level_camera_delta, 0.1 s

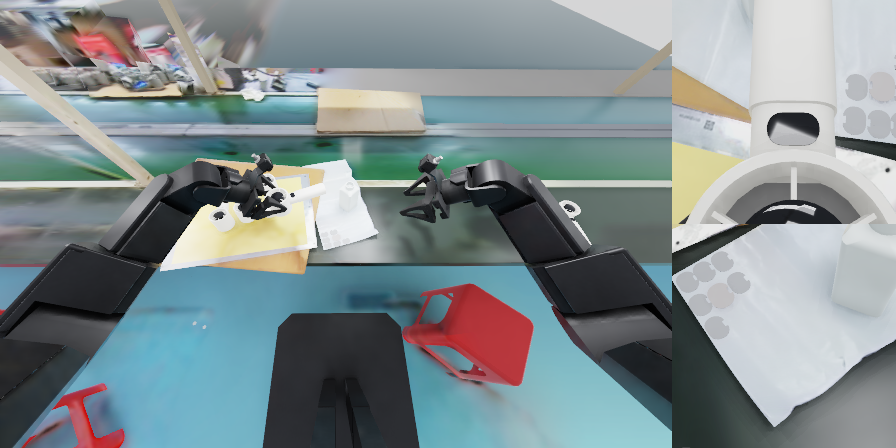R 185 391 291, -68 70 22, 32 2 95, 65. L -149 404 305, 65 71 27, 41 -2 -91, 58. Base. Camera 571, 1 87 50, 100 -1 0

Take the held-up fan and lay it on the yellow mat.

R532501489500517498501 L455500497500476500459 B500500500
